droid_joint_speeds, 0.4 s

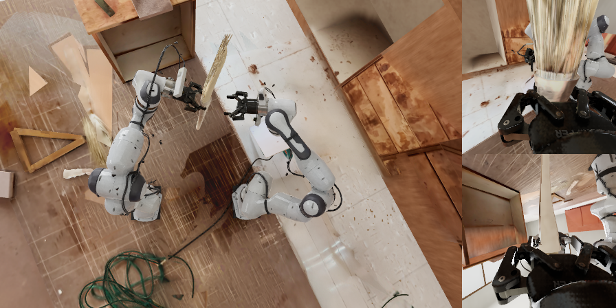R joints 66 -54 -57 -143 31 134 -83, 441 -135 474, 12 94 -32, -98 17 14, 88. L joints -26 -7 12 -119 -71 100 -80, 451 -40 492, -19 -92 -33, -98 16 12, 73. Camera -7 0 1842, 15 -12 -98, -1 -99 12

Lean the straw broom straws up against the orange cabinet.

[0.00, 0.00, 0.00, 0.00, 0.00, 0.00, 0.00, 0.00, -0.01, 0.04, -0.01, 0.04, -0.04, 0.00, -0.04, 0.63]
